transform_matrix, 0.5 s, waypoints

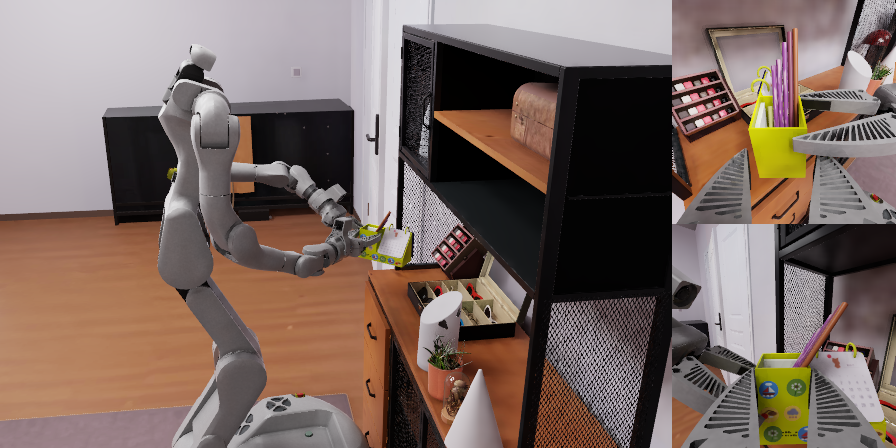R 385 175 226, 71 70 -9, 70 -71 0, 71. L 377 220 190, 59 -61 -53, -71 -70 1, 87. Base. Camera -207 -1864 1039, 21 91 -34, 97 -23 0
right matrix: 0.063 0.701 0.710 0.385 0.059 -0.713 0.699 0.175 0.996 -0.002 -0.086 0.226; gripper: 0.071
left matrix: 0.382 -0.712 0.589 0.377 -0.374 -0.702 -0.606 0.220 0.845 0.011 -0.534 0.190; gripper: 0.087
base: 0.000 0.000 0.000

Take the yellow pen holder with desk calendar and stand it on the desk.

right matrix: 0.063 0.701 0.711 0.385 0.058 -0.713 0.698 0.175 0.996 -0.003 -0.085 0.226; gripper: 0.031
left matrix: 0.382 -0.712 0.589 0.383 -0.374 -0.702 -0.606 0.215 0.845 0.011 -0.534 0.186; gripper: 0.089
